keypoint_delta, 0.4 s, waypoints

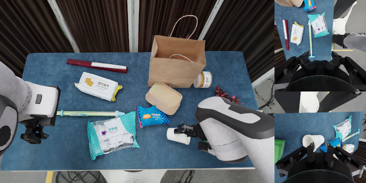R 192 773 143, -50 86 8, -85 -51 15, 43. L -264 553 138, -2 100 0, -1 0 -100, 85. Camera 869, 1 92 39, 100 -1 0

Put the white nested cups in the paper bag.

R479488500506503501498500503
